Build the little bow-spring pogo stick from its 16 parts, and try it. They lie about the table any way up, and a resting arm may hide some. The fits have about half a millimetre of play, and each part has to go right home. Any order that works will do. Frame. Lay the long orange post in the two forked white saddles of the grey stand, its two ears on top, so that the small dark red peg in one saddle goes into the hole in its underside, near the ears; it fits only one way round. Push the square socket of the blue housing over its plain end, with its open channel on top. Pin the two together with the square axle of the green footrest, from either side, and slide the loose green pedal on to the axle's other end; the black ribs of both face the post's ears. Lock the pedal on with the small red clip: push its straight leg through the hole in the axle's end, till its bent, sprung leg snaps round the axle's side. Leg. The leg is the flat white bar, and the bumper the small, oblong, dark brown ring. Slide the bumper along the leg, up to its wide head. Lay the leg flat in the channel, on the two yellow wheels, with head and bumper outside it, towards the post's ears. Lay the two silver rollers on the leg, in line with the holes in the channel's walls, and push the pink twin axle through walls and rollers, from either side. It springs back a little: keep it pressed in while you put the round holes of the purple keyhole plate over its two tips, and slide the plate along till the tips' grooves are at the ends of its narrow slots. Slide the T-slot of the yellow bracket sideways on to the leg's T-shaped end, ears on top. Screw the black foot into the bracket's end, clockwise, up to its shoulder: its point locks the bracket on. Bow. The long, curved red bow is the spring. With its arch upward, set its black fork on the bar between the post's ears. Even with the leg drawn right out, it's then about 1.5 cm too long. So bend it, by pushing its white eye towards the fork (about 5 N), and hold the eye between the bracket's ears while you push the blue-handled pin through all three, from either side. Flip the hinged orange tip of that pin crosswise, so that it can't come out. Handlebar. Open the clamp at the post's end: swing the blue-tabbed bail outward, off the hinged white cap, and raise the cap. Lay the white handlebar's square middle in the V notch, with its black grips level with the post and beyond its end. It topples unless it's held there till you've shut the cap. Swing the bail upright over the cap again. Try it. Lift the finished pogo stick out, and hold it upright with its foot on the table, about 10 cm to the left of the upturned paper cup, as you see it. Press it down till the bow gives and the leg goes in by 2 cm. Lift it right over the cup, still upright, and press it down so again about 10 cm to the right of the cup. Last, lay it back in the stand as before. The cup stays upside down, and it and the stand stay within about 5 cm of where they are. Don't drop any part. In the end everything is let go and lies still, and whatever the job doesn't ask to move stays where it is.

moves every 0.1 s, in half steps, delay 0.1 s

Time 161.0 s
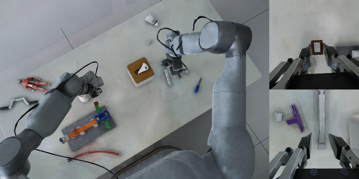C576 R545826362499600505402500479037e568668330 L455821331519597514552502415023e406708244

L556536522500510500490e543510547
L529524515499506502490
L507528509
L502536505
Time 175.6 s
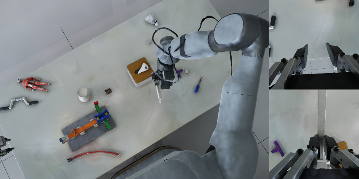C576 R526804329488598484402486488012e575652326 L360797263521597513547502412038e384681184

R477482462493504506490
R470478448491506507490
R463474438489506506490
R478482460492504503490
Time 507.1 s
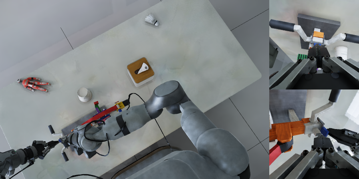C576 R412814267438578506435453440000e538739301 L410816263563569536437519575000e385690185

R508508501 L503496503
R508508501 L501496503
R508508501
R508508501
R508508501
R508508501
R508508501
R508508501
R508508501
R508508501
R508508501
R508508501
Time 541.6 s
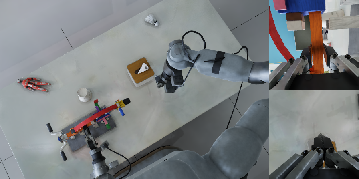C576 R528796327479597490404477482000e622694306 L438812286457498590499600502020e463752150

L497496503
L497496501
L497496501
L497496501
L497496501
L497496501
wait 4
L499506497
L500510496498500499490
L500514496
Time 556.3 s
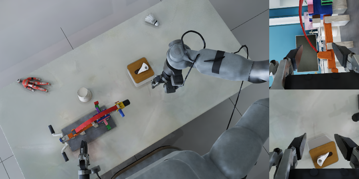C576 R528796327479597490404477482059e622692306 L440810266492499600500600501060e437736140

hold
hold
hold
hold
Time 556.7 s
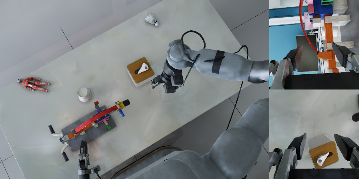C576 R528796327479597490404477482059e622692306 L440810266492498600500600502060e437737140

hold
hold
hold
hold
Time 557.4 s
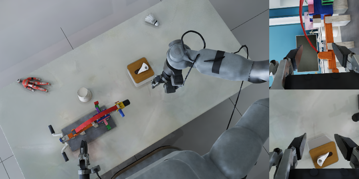C576 R528796327479597490404477482059e622692306 L440810266492498600500600502060e437737140

done
